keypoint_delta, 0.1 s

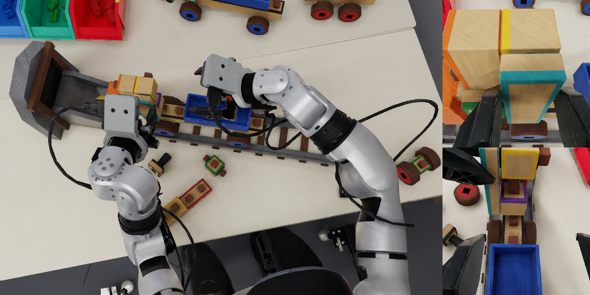R -42 636 255, -84 52 16, 15 -7 99, 64. L -139 653 230, 16 52 84, 99 -5 -15, 31. Camera 822, 0 97 23, 100 0 0

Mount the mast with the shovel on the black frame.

R498498499500501495500500504 L502499500472503504533500495
